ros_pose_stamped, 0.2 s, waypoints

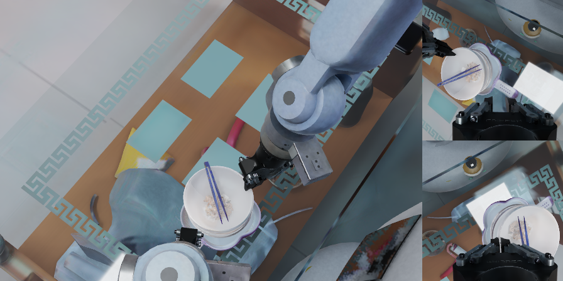R 313 -99 102, 13 22 -97, 49 84 25, 4. L 318 60 155, 18 -29 -94, -46 82 -34, 23. Camera 164 211 1128, 23 -31 -92, -80 -60 0
right_pose: {position: {x: 0.3133, y: -0.0993, z: 0.1017}, orientation: {x: 0.258, y: 0.958, z: 0.124, w: 0.033}}
right_gripper: {position: 0.0036}
left_pose: {position: {x: 0.3183, y: 0.0597, z: 0.1552}, orientation: {x: -0.249, y: 0.953, z: -0.167, w: 0.049}}
left_gripper: {position: 0.0228}

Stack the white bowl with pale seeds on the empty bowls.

right_pose: {position: {x: 0.3135, y: -0.1001, z: 0.0951}, orientation: {x: 0.259, y: 0.958, z: 0.122, w: 0.033}}
right_gripper: {position: 0.0000}
left_pose: {position: {x: 0.3184, y: 0.0600, z: 0.1552}, orientation: {x: -0.249, y: 0.953, z: -0.167, w: 0.049}}
left_gripper: {position: 0.0237}
